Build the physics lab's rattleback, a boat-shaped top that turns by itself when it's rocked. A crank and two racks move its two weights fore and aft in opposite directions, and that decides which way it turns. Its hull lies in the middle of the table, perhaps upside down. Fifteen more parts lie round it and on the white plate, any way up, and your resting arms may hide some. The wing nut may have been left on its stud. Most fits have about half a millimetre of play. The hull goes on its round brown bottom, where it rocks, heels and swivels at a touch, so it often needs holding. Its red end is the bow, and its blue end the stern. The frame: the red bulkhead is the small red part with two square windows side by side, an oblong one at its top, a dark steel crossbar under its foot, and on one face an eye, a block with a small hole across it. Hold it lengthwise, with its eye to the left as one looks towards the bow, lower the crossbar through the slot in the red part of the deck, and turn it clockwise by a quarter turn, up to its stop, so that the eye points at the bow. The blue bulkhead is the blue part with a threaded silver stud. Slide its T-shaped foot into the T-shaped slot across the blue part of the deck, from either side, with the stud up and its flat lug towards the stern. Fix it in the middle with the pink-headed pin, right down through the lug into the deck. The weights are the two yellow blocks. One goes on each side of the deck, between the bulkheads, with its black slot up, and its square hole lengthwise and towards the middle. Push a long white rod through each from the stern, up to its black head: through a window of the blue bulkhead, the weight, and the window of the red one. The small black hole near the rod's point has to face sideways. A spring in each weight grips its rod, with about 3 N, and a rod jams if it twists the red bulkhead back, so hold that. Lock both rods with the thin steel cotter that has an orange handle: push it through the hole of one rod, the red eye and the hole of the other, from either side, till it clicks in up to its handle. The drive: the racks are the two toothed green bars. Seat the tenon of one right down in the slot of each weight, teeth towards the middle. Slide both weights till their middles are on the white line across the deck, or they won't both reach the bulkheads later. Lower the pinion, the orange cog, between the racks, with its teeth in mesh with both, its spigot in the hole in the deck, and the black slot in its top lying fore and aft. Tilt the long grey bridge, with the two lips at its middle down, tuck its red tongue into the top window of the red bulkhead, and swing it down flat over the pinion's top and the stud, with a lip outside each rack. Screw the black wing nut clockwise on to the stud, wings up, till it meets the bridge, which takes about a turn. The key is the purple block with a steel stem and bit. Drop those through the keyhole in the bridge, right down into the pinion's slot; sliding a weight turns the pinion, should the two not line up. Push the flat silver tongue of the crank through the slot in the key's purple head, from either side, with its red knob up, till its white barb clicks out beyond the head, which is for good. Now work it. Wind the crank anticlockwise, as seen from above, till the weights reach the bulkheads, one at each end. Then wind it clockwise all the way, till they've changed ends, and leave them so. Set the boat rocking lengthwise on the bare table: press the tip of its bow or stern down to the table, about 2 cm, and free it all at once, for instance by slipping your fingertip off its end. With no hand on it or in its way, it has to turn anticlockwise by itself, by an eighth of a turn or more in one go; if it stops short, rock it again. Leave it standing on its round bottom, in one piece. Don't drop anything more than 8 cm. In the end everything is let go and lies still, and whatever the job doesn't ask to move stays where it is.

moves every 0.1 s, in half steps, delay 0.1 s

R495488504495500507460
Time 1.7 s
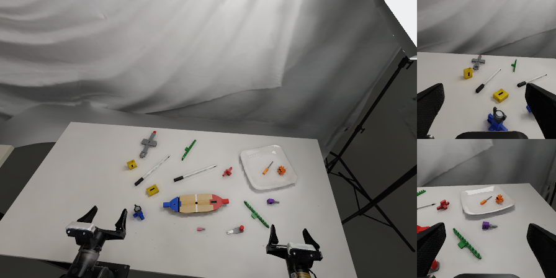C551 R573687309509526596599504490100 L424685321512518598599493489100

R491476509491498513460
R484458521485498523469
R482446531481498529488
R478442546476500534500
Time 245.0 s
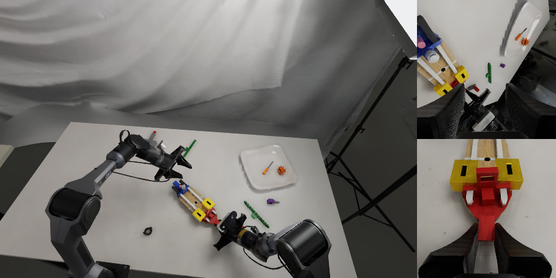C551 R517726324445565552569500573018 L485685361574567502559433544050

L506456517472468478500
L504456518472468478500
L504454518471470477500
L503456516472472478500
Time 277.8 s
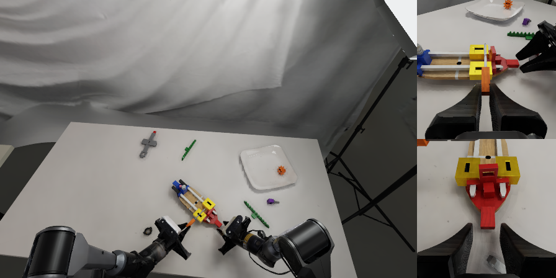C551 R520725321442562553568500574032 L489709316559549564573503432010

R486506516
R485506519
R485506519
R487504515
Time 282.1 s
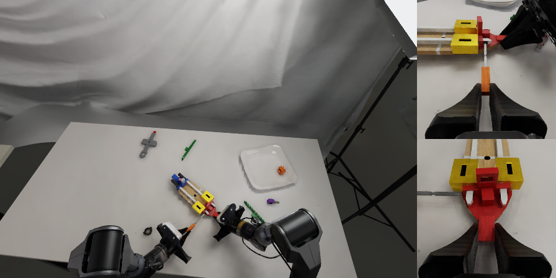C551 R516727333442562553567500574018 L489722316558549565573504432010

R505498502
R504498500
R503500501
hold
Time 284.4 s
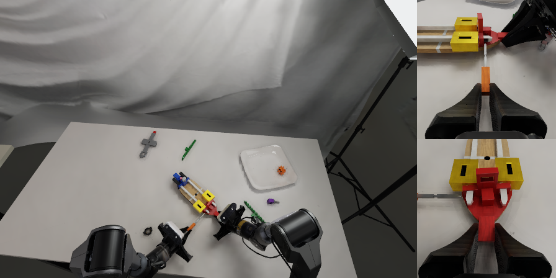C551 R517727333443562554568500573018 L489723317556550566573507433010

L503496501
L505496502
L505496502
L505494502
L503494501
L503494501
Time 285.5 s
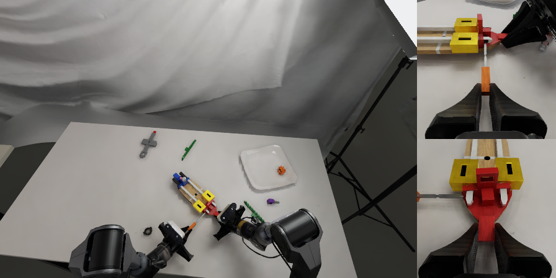C551 R517727333443562554568500573018 L490723318556550566574507433010

hold
L502496499499502498491
L502496499498502496491
hold
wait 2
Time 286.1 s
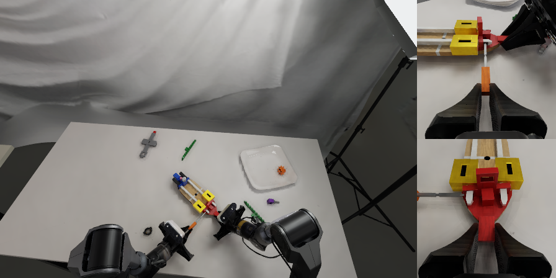C551 R517727333443562554568500573018 L490722318556550566574506433010

hold
hold
hold
hold
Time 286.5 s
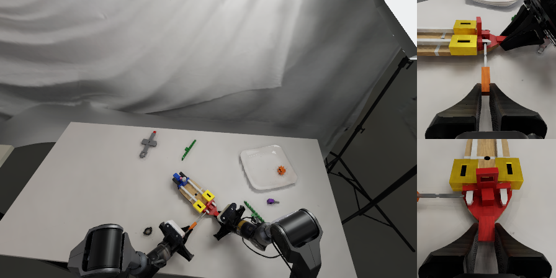C551 R517727333443562554568500573018 L490722318557550565573505432010

hold
hold
hold
hold
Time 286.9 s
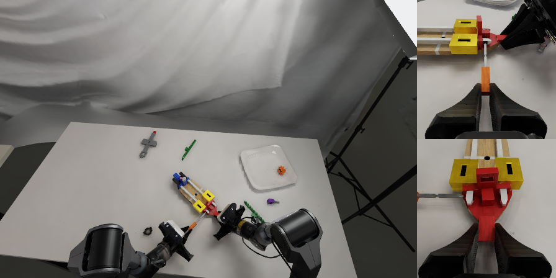C551 R517727333443562554568500573018 L490722318557550565573505432010

hold
L501500502500502500491
L504500503
L504500505
L505502502
L506502504
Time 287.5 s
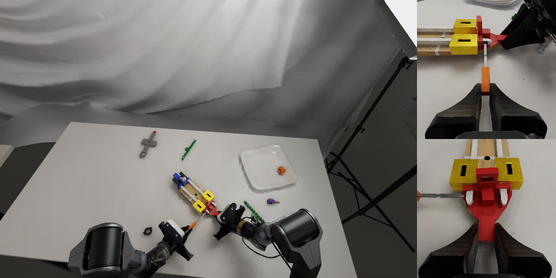C551 R517727333443562554568500573018 L490722318557550565573505432010

L506500504
L506500504
L509500505
L511500504
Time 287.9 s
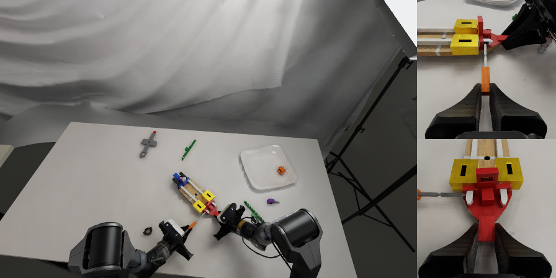C551 R517727333443562554568500573018 L490722319557550565573505432010

L511500504
L515500508
L519502511
L519502511
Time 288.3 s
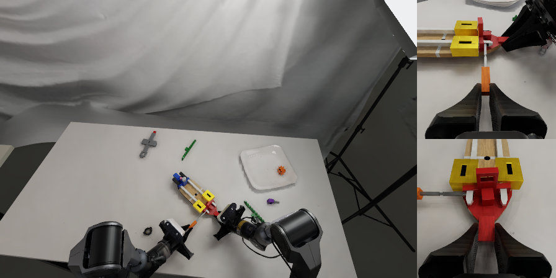C551 R517727333443562554568500573018 L491722319557550565573505432010

L514502506
L511502504
L510502502
L510502502
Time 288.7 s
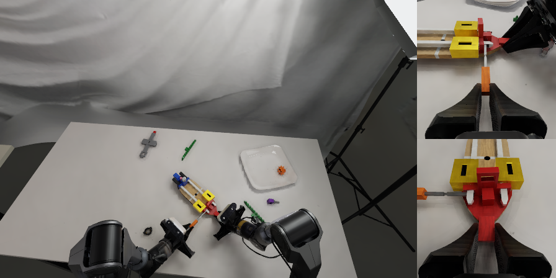C551 R517727334443562554568500573018 L491722320557550565573504432010

L510502502
L510502502
L507500501
hold
hold
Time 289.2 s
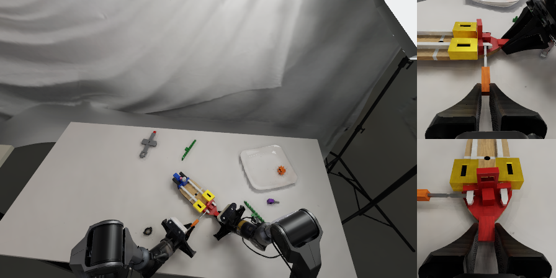C551 R517727334443562554568500573018 L492722321557550565573505432010

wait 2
L501500502
L502500504
L504500503
L505500502
L505500502
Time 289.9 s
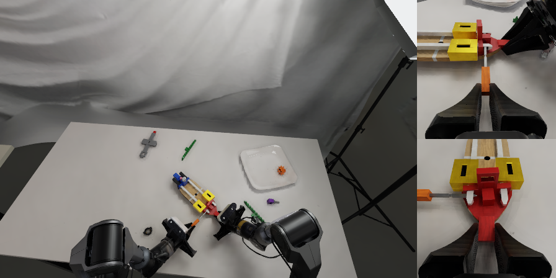C551 R517727334443562554568500573018 L493722321557550565573505432010

L506500504503502501492
L508500503
L509500505
L509500505
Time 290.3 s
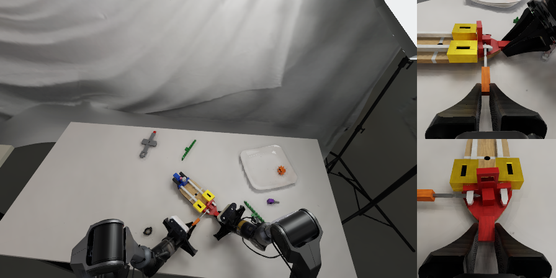C551 R517727334443562554568500573018 L494722322557550565573505432010

L510500506
L510498506
L509498505
L512500505
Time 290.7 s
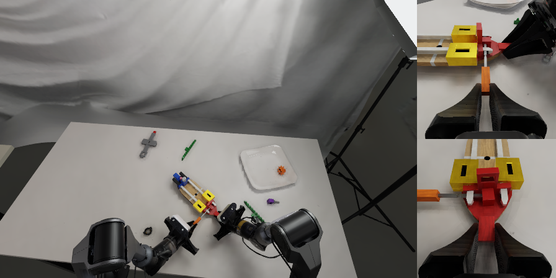C551 R517727334443562554568500573018 L495722323557550566573506432010

L513500509
L513498509
L513498509
L513498509
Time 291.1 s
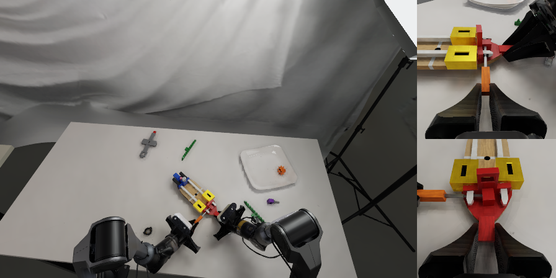C551 R517727334443562554568500573018 L496722324557550566573506432010

L512498507
L513498509
L517498512
R496500497 L516498510
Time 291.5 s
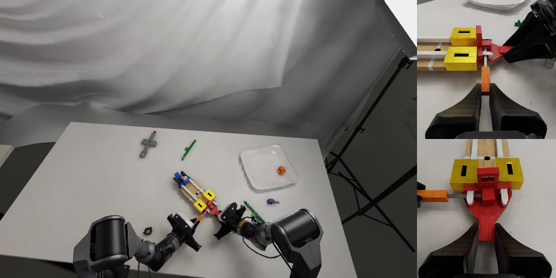C551 R517727334444562555570500572018 L497722326557550565573506432010

R496500495 L517498512
R493500495 L518498514
R493500495 L518498514
R493500495 L518498514
